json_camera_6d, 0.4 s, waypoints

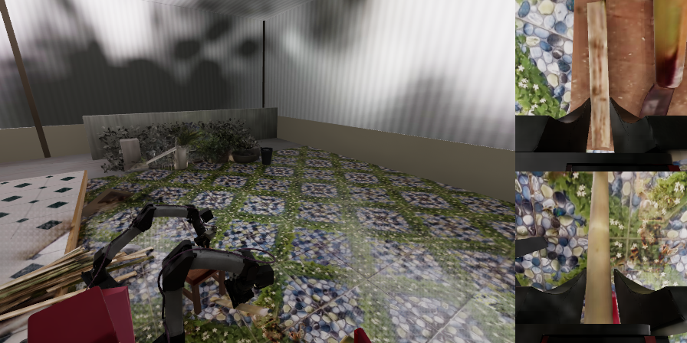R -79 530 957, -31 64 70, 84 -16 52, 38. L -305 459 1408, 45 89 -4, -60 27 -75, 25. Camera 1171, 0 -95 -33
{"right": {"position": [-0.079, 0.530, 0.957], "rotation": [-0.447, -0.753, 0.483, 0.838, -0.164, 0.521], "gripper": 0.038}, "left": {"position": [-0.305, 0.459, 1.408], "rotation": [0.662, -0.362, -0.657, -0.599, 0.273, -0.753], "gripper": 0.025}}

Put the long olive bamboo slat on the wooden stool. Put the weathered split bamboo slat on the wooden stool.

{"right": {"position": [-0.078, 0.530, 0.957], "rotation": [-0.443, -0.762, 0.473, 0.842, -0.172, 0.512], "gripper": 0.000}, "left": {"position": [-0.309, 0.464, 1.406], "rotation": [0.666, -0.371, -0.647, -0.602, 0.244, -0.760], "gripper": 0.000}}
